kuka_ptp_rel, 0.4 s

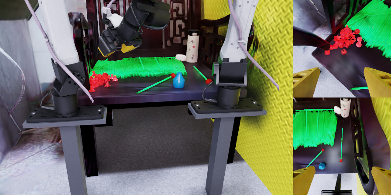R joints -14 76 98 -83 -6 -10, 274 -278 657, 50 -1 -87, -3 -100 -1, 94. L joints -64 84 61 -78 -40 -109, 187 95 485, 51 43 -74, 65 -76 1, 74. Camera -581 75 638, 92 -10 -39, -11 -99 0

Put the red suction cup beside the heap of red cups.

END
